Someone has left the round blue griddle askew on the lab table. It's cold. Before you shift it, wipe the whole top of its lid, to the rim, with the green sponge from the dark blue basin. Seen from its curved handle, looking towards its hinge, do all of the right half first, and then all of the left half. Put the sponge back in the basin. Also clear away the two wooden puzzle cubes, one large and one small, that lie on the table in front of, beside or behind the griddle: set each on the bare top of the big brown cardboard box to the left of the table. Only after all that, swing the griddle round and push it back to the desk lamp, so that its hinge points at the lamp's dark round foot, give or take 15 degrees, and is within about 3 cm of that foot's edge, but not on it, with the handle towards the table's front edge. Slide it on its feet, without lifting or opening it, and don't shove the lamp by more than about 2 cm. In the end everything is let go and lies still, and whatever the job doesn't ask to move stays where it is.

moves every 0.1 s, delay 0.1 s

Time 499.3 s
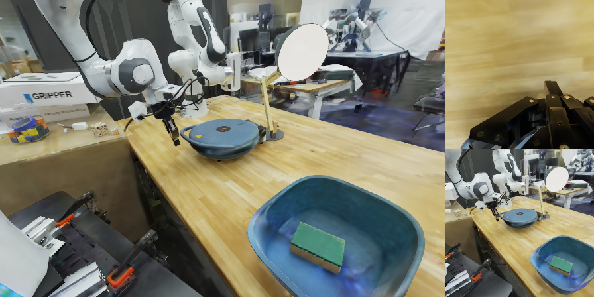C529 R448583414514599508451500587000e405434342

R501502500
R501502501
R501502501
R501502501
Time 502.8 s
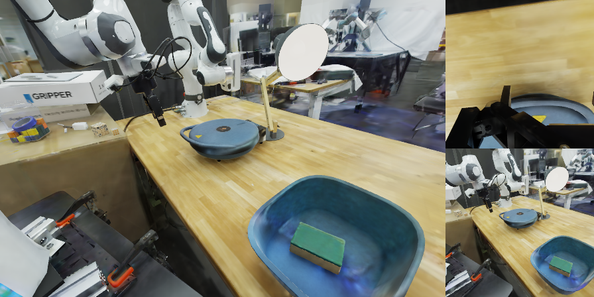C529 R440560408515599508451500587087e405420319

R501502502
R501502502
R501502502
R501502502
R501502502
R501502502
R501502502
R502502502
R502501502
R501501502
R501500503
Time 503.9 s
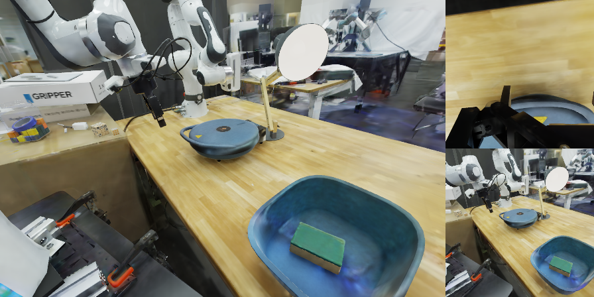C529 R440561408515599507451501587087e405420319

R501499503
R501499503
hold
hold
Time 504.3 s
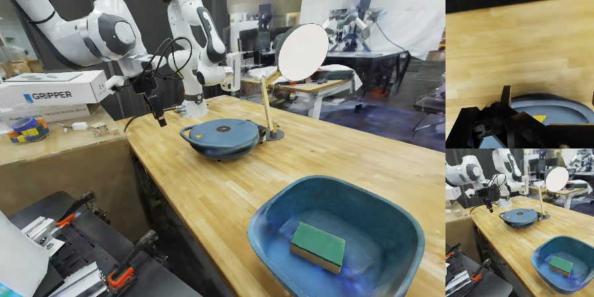C529 R440561409515599508451501587087e405421319

hold
hold
hold
hold
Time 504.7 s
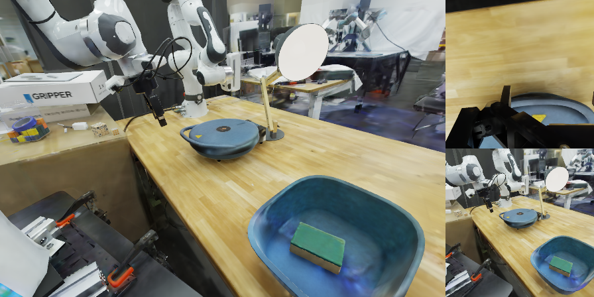C529 R440560409516598508451501587087e405421319

done
